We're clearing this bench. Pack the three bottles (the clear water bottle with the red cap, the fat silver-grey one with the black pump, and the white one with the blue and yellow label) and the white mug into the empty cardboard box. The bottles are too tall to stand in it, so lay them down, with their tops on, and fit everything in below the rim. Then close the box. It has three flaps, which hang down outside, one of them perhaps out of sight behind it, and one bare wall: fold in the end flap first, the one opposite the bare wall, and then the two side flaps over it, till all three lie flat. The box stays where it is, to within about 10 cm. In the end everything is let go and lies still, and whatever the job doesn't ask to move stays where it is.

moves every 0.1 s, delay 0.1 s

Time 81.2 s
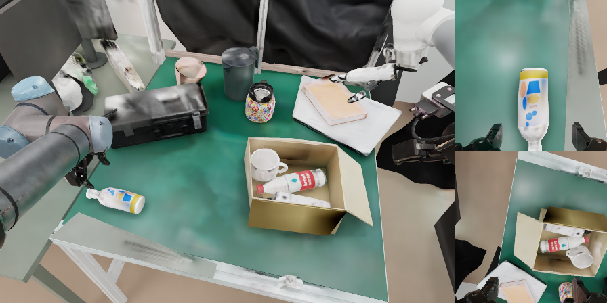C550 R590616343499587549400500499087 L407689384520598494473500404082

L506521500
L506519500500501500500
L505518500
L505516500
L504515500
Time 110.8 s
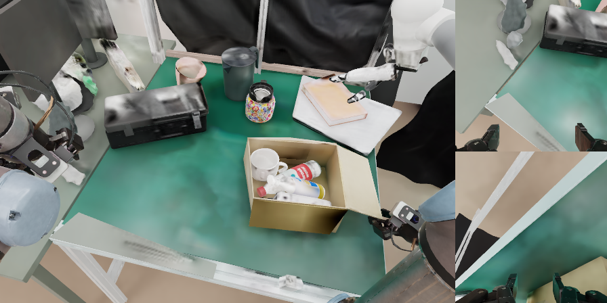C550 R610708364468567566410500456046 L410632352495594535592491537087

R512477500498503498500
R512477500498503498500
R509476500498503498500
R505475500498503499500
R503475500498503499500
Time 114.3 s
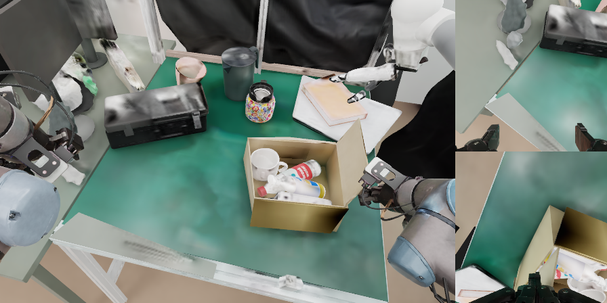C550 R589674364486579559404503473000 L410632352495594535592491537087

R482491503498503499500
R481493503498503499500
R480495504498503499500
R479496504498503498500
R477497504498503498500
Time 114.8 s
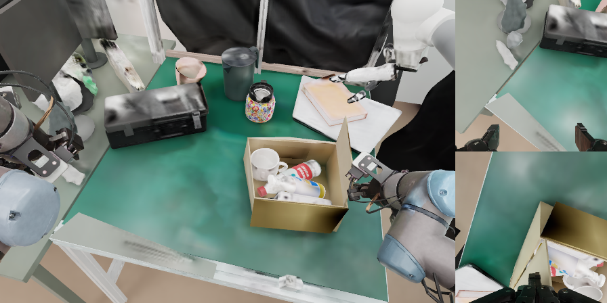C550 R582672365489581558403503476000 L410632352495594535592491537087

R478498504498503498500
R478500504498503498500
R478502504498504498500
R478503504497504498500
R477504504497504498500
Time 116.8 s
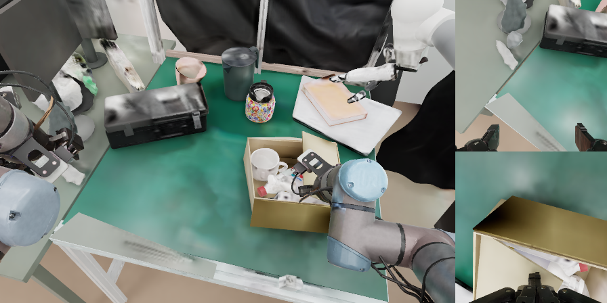C550 R559681369499586551401507487000 L410632352495594535592491537087

R490519501
R490519501
R491518501
R493515501
R495506501
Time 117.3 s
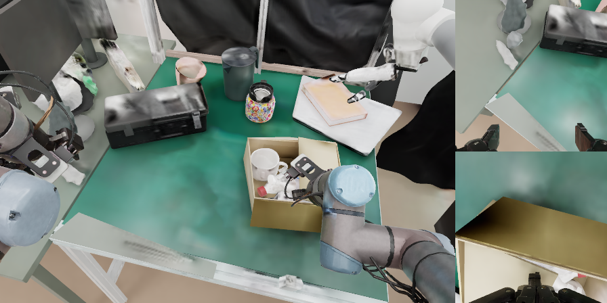C550 R557686370500586551401507487000 L410632352495594535592491537087

R497498500
R498489500500500500540
R499483500500500500540
R499477500500500500540
R499475500500500500540
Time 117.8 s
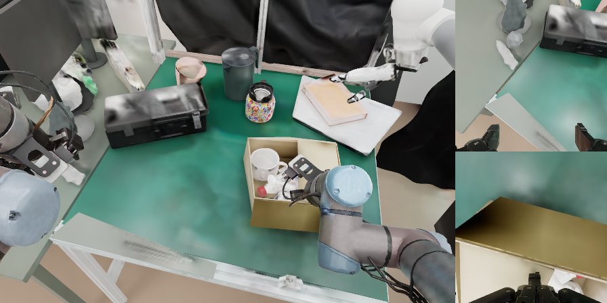C550 R556686370500586551401507487004 L410632352495594535592491537087

R499477500500500500540
R500483500500500500537
R500488501500500499522
R500493501500500499519
R500496501500500499516
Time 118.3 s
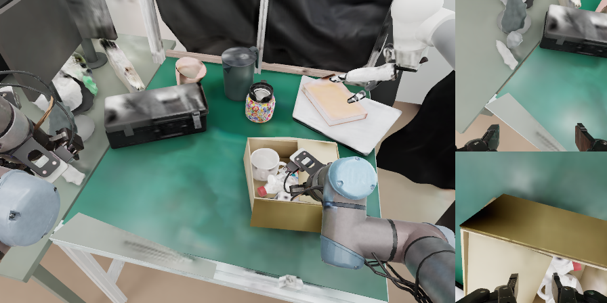C550 R556681370500586550401507487048 L410632352495594535592491537087

R500497500500500500507
R500498500
R500498500
hold
hold
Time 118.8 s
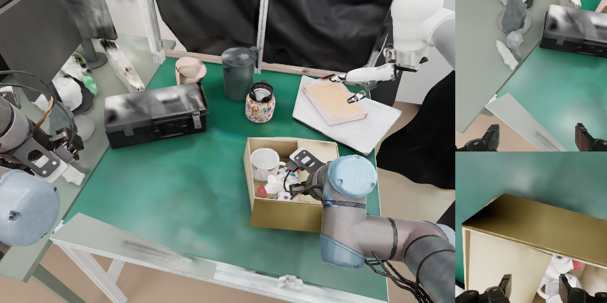C550 R556680370500586550401508487060 L410632352495594535592491537087

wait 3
R498501501499499499500
R493502503496497497500
R485503506492493493500
R475504509487488488500
R465504511482483483500
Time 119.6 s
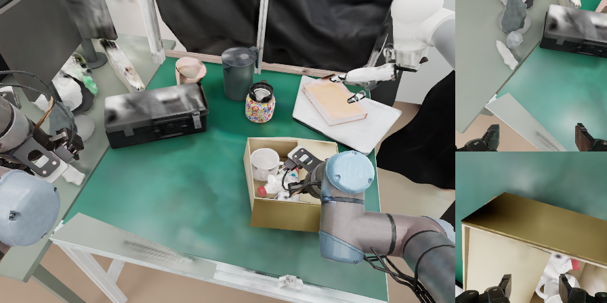C550 R554680371501588548402509484060 L410632352495594535592491537087

R455502511478478478500
R445499510475474473500
R437495507474470469500
R431490503473467466500
R427485499474465465500
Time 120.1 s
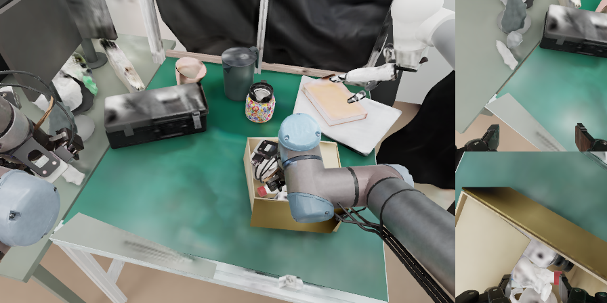C550 R539680375515596525414525455060 L410632352495594535592491537087

R427481495476464465500
R429479493479465466500
R434478491482468469500
R444480491486472474500
R457484493490479481500
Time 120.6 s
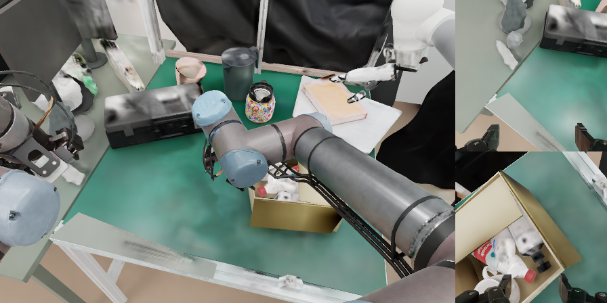C550 R518673374541591512447534423060 L410632352495594535592491537087

R472490495493486487500
R483495497496492492500
R491498498498496496500
R495500499499498498500
R498501499
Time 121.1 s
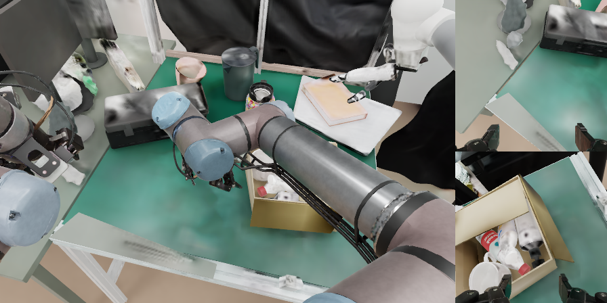C550 R511671373548587512460535415060 L410632352495594535592491537087

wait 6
R500513495495496496500
R501544482484485484500
R503580465469472470500
R506607450456460458500
R505590457462465464500
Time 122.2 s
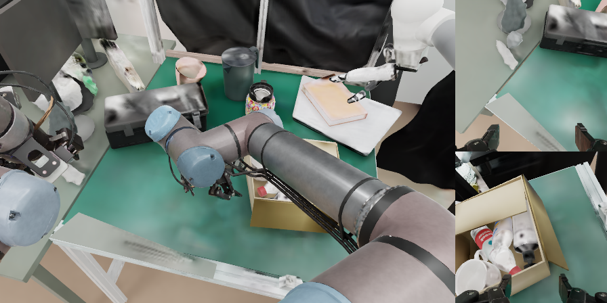C550 R511680369557582508473527408060 L410632352495594535592491537087

R507588454460464462500
R507569462467470469500
R506549473476478477500
R504530483484486486500
R503516491491492492500
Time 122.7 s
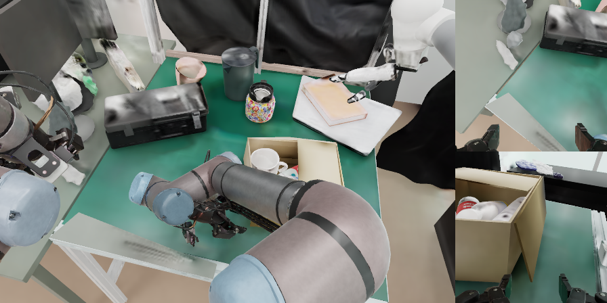C550 R512705357580560504511492401060 L410632352495594535592491537087

R501508495495496496500
R501503498498498498500
R500501499
R500500499
hold
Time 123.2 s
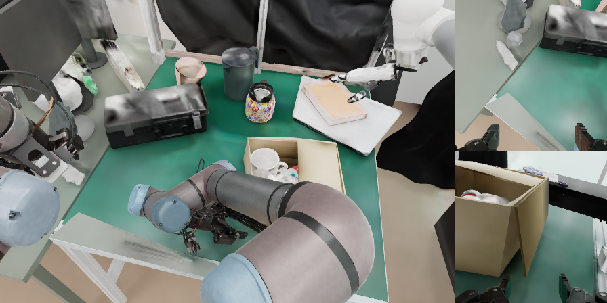C550 R513708355583556505516485402060 L410632352495594535592491537087

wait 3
R502500501
R504500502
R505500502
R505500502500501500500
R505499502
R505499502
R505499502
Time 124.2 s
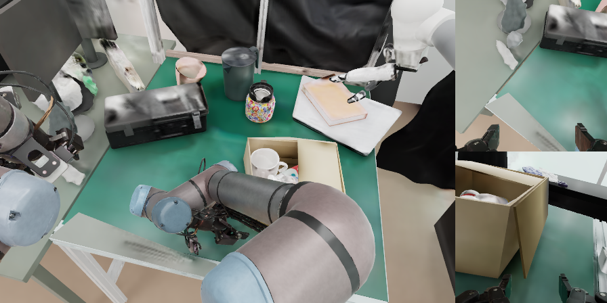C550 R514708355583556504515485402060 L410632352495594535592491537087

R505499501
R510499501
R514499500
R519499500
R522499500
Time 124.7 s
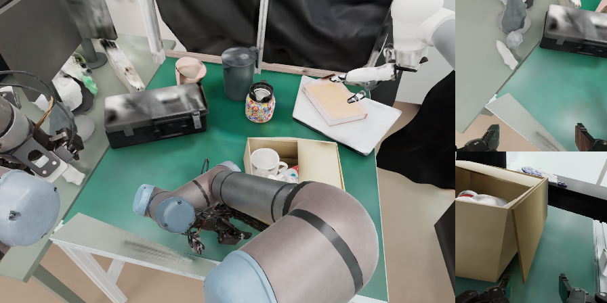C550 R516708355583555504515485402060 L410632352495594535592491537087

R524499499
R523499499
R517498494
R511496489
R506495484
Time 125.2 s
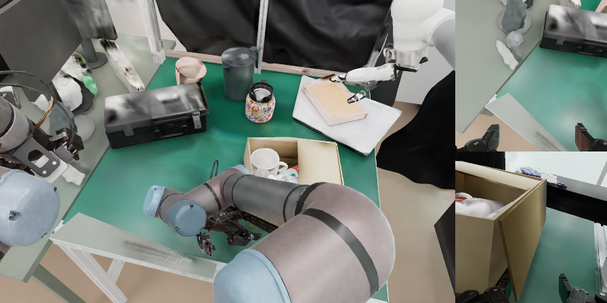C550 R522708354583556504515485402060 L410632352495594535592491537087

R503494480
R500492478
R499490478
R499489478
R499488478
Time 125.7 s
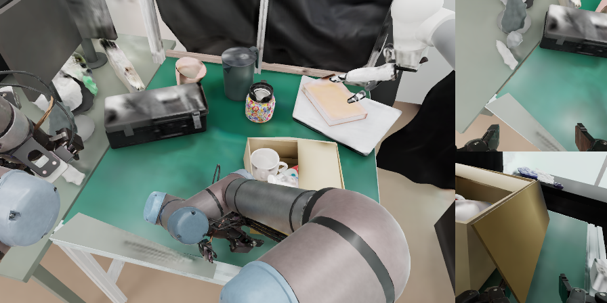C550 R523706348583555504515485402060 L410632352495594535592491537087

R499488479
R499486481
R499484482
R499483483
R499482483
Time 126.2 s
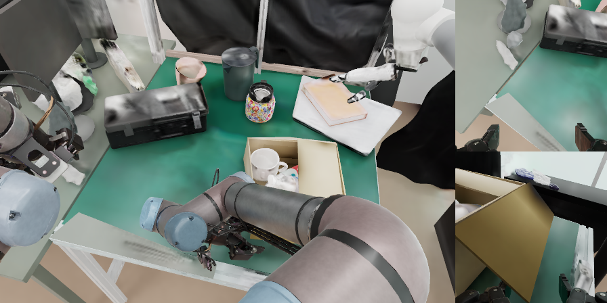C550 R523702342583555504515485402060 L410632352495594535592491537087

R499481483
R499485487
R500483489
R500482491
R500479492
